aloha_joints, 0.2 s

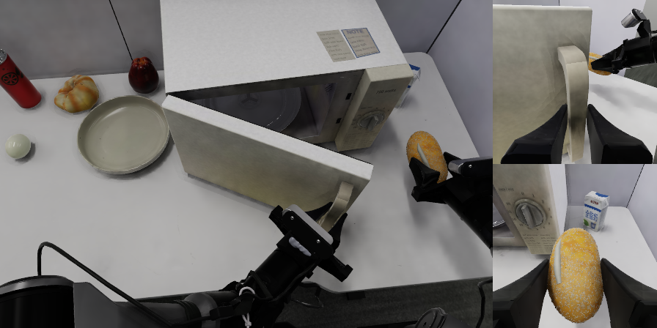R joints -45 85 -15 -63 -51 25, 298 -386 131, 91 9 -42, 9 -100 -1, 54. L joints -79 117 -59 -42 -48 26, 206 -179 152, 64 -73 -24, -75 -66 0, 20. Camera 28 -20 686, 47 -4 -88, -9 -100 0
[-1.375, 2.040, -1.033, -0.737, -0.833, 0.460, 0.20, -0.786, 1.480, -0.269, -1.107, -0.885, 0.435, 0.54]

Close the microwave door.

[-1.381, 1.938, -0.815, -0.527, -0.894, 0.301, 0.00, -0.651, 1.440, -0.175, -0.957, -0.893, 0.349, 0.53]
